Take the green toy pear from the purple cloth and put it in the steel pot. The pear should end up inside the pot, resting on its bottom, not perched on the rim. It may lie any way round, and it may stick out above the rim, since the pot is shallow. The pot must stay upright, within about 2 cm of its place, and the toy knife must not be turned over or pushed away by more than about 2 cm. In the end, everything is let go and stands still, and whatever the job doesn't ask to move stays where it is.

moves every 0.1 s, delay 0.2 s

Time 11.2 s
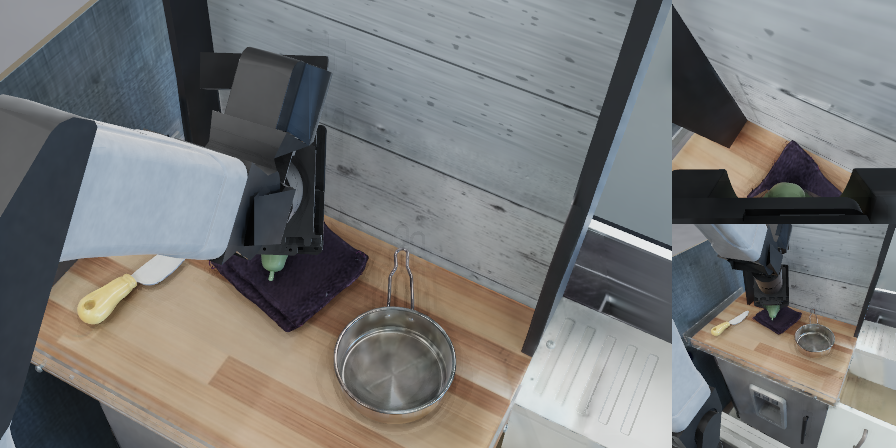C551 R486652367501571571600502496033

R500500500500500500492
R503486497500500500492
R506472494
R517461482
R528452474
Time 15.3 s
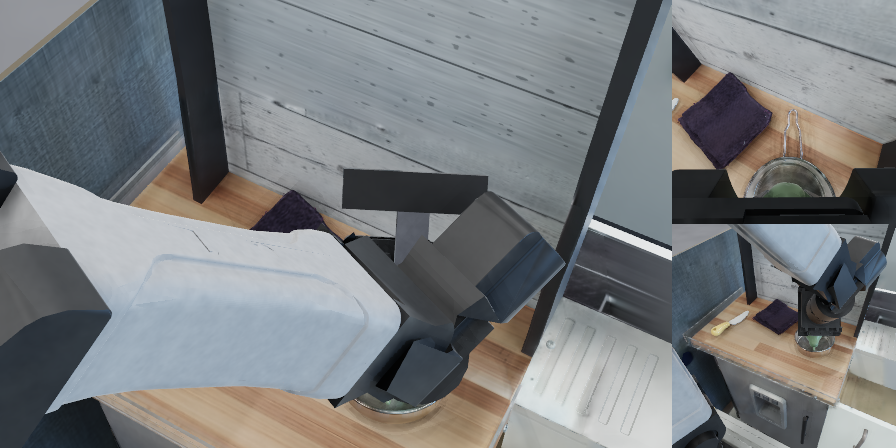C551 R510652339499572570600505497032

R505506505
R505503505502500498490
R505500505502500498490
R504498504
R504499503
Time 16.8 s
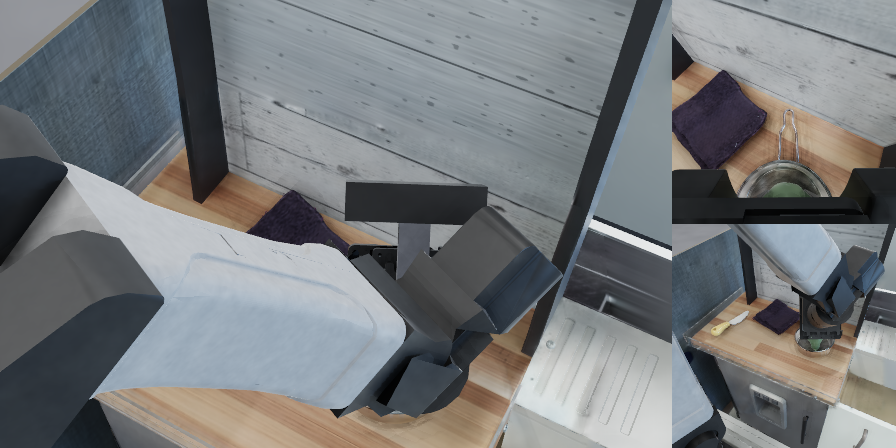C551 R511654340500570571600503497034

hold
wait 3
R500489499
R500478499
R500461495
R502445493
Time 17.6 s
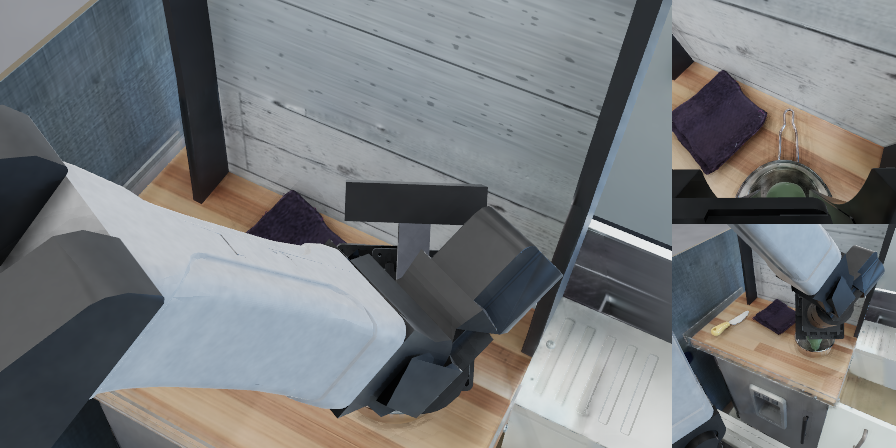C551 R511654340500571571600503497050

R502437486
R498440478
R492463479498499502500
R488484484497499504500
R487497490496498504500
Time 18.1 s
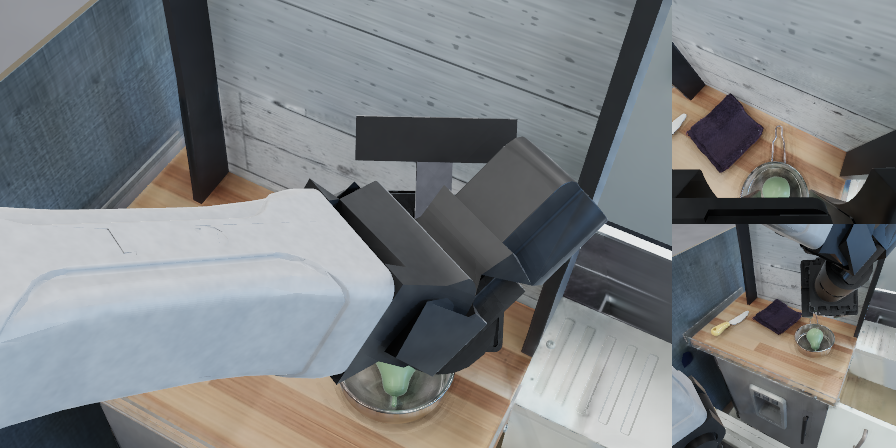C551 R514635337504568573600499495050

R490499493497499503500
R494497496
R497496498
R498495499
R500494500
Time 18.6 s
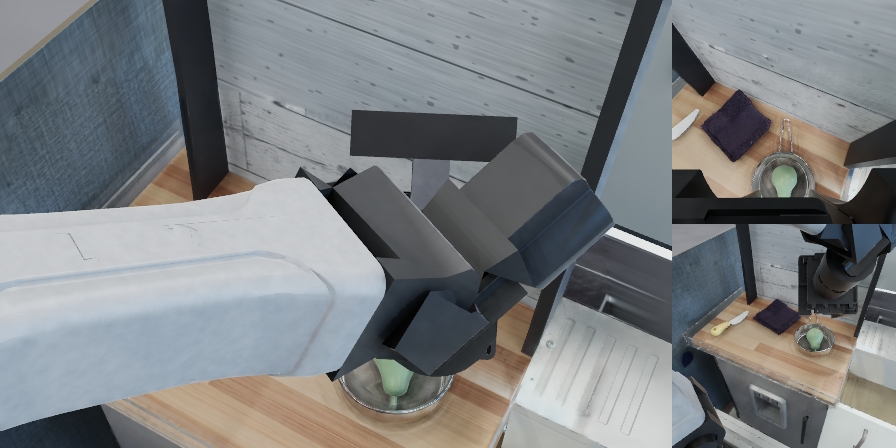C551 R511634334501571571600503496050

R501494501
R502495501
R502497501
R502499501
hold
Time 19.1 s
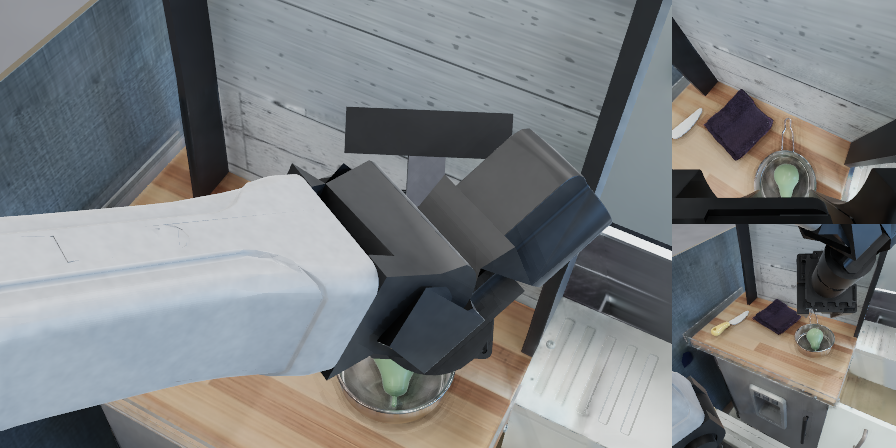C551 R511633334501571571600503496050

hold
hold
hold
hold
hold
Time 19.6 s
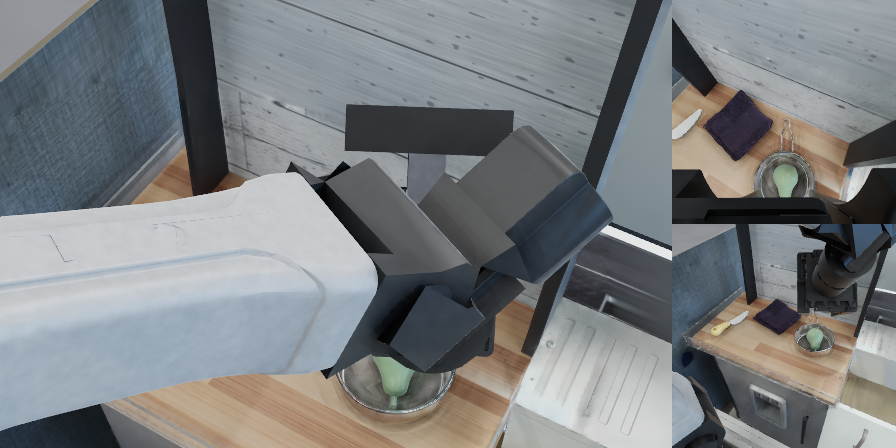C551 R511632334501571571600503496050

hold
hold
hold
hold
hold
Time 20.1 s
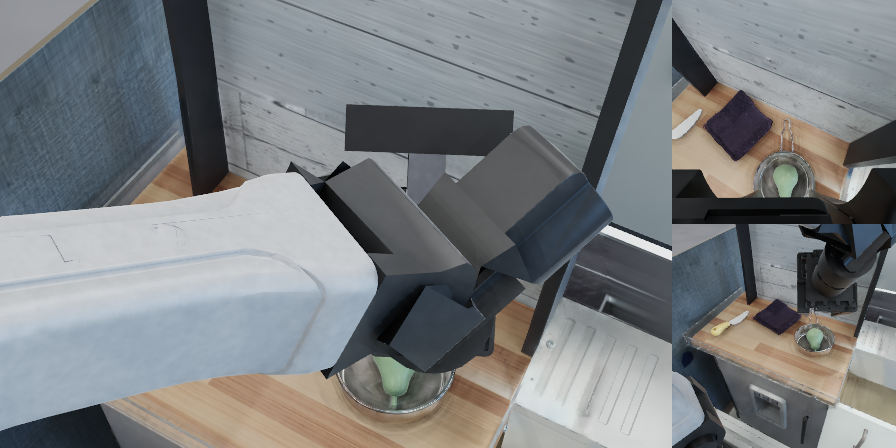C551 R511632334501571571600503496050

hold
hold
hold
hold
hold
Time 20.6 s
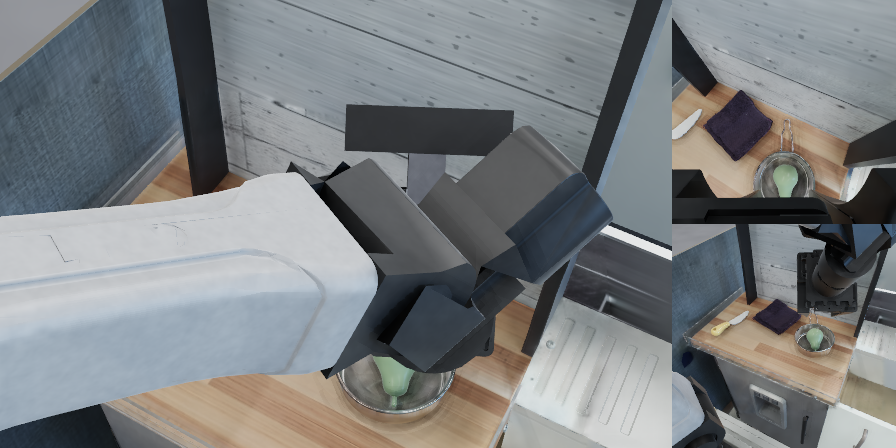C551 R511632334501571571600503496050

done
